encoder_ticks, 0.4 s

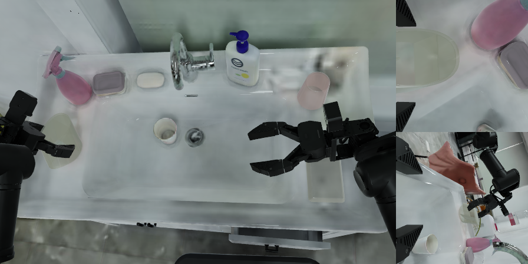R joints -11 -26 13 -105 -23 32 78, 391 -6 91, -11 97 -20, 97 6 -25, 81. L joints -9 59 7 -99 -18 65 -81, 440 536 33, 30 -8 -95, -48 -87 -8, 108. Camera 153 5 866, 35 14 -93, 5 -99 -14
1919,1747,2198,855,1789,2410,2931,81,1949,2719,2127,926,1842,2792,1130,108

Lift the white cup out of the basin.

1919,1747,2198,855,1789,2410,2931,82,1892,2726,2135,908,1842,2731,1116,108
